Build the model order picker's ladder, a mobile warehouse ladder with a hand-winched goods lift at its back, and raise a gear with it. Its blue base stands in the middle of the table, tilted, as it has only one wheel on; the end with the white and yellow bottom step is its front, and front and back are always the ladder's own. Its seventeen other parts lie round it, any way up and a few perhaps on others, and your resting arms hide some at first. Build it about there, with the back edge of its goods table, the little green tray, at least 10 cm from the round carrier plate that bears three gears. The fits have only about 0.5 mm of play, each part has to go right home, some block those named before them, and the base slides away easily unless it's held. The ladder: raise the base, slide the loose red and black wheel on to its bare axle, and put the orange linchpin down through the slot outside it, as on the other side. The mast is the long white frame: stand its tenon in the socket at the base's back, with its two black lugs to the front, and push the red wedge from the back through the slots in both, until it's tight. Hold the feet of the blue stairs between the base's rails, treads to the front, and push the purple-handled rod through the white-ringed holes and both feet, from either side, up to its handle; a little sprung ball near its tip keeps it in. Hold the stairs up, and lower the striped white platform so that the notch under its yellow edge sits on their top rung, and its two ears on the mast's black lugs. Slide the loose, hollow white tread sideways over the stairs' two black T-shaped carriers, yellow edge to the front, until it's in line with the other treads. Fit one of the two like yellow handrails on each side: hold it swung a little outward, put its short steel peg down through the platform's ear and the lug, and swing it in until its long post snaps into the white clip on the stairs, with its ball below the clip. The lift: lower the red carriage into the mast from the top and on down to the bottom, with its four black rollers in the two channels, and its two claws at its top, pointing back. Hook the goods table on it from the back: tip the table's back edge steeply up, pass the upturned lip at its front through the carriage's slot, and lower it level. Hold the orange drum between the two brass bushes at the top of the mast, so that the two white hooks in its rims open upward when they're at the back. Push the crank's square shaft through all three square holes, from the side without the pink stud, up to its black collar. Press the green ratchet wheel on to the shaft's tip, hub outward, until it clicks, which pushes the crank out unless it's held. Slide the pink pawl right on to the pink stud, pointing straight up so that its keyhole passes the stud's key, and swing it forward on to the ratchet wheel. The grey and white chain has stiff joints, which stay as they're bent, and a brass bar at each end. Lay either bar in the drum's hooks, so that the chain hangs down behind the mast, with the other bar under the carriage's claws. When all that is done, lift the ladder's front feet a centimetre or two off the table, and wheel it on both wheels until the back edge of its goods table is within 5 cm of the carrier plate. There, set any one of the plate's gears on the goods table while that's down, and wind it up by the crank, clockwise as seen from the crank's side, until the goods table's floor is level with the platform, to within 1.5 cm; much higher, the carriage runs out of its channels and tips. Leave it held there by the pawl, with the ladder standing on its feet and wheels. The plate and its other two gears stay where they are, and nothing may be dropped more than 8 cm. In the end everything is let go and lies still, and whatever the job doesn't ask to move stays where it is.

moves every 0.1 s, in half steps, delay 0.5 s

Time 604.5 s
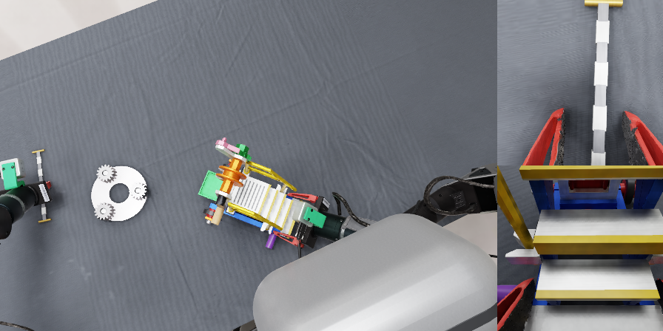C576 R518721279420551532537500593089 L367730297488587548597500523038

R496494500500500500460 L504504500499500497492
R496496500499500502460 L504502500500500500492
R495496502501500503460 L504502500500500500492
R495496502 L503502499
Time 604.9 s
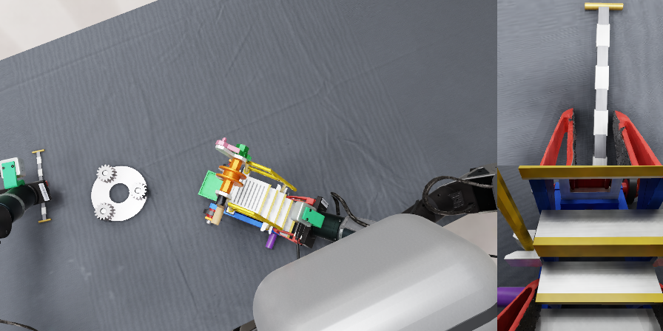C576 R517721279420551532537500593071 L367730297488587549597501523010

R497498501
R497496501
R497498501
hold
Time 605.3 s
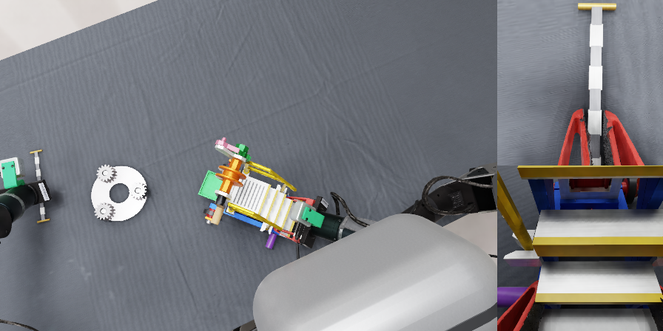C576 R517721279420551532537500593071 L367730297488587549597501523010

hold
hold
hold
L510496502500498496492
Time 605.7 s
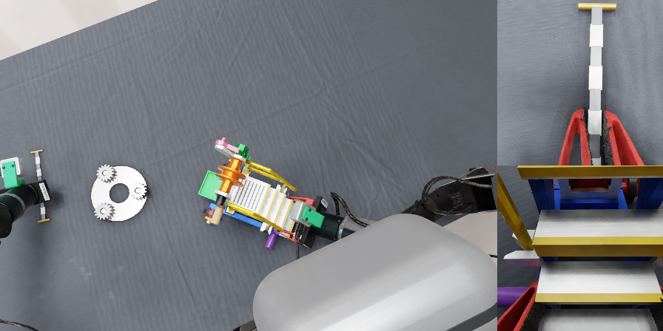C576 R517721279420551532537500593071 L367730297488587549597500523010

L530480507499492484492
L560454512496484470492
L581426520496478461492
L587400522496476456492
L585386517494478460492
L572392502492482465492
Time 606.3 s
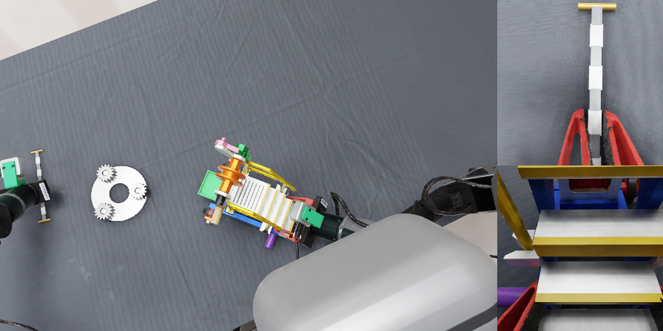C576 R517721279420551532537500593071 L369730297491588547596495526010

L558408498494486475492
L531434499497492488492
L507460503
L492476507
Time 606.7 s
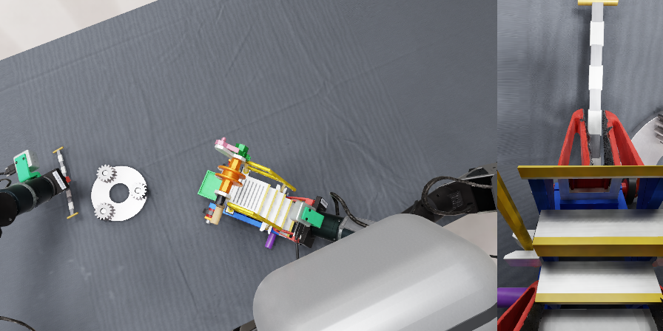C576 R517721279420551532537500593071 L391719298514591540584468544010

L490482507
L490482507
L490482508
L491482509
